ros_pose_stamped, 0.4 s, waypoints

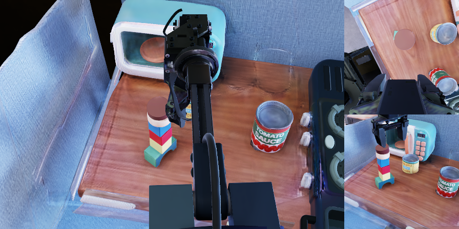R 298 74 203, 1 1 -100, 93 -36 1, 55. Camera -108 13 730, 58 12 -80, 21 -98 0
pose: {position: {x: 0.2983, y: 0.0744, z: 0.2026}, orientation: {x: -0.824, y: -0.566, z: -0.009, w: 0.000}}
gripper: {position: 0.0550}

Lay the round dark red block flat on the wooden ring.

finished: true
